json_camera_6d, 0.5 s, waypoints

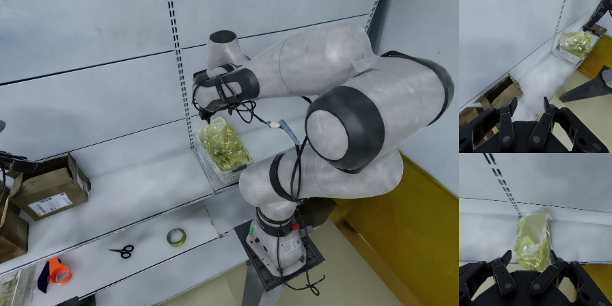R -39 -132 947, -6 48 88, 88 -38 27, 89. L -532 29 671, 22 19 96, 93 26 -26, 64. Camera 874, 0 -68 -73
{"right": {"position": [-0.039, -0.132, 0.947], "rotation": [-0.465, -0.791, 0.397, 0.883, -0.384, 0.270], "gripper": 0.089}, "left": {"position": [-0.532, 0.029, 0.671], "rotation": [0.295, -0.948, 0.120, 0.930, 0.256, -0.263], "gripper": 0.064}}

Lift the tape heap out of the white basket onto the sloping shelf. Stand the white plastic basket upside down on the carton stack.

{"right": {"position": [-0.044, -0.129, 0.950], "rotation": [-0.465, -0.785, 0.409, 0.884, -0.385, 0.265], "gripper": 0.089}, "left": {"position": [-0.392, 0.017, 0.719], "rotation": [0.600, -0.795, -0.090, 0.642, 0.545, -0.539], "gripper": 0.047}}
